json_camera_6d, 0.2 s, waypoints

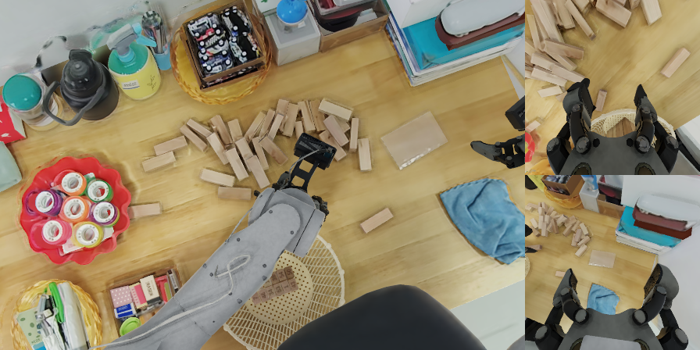R 402 -94 1095, -52 -51 69, 77 -62 12, 121. L 78 41 1210, 17 -13 98, 90 43 -10, 70. Camera 1275, 0 -22 -98
{"right": {"position": [0.402, -0.094, 1.095], "rotation": [-0.371, -0.597, -0.712, 0.773, -0.623, 0.120], "gripper": 0.121}, "left": {"position": [0.078, 0.041, 1.210], "rotation": [0.412, -0.892, -0.187, 0.895, 0.434, -0.099], "gripper": 0.070}}

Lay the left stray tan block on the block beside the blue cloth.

{"right": {"position": [0.402, -0.094, 1.095], "rotation": [-0.371, -0.597, -0.712, 0.773, -0.623, 0.120], "gripper": 0.121}, "left": {"position": [0.042, 0.035, 1.213], "rotation": [0.316, -0.933, -0.172, 0.941, 0.332, -0.073], "gripper": 0.078}}
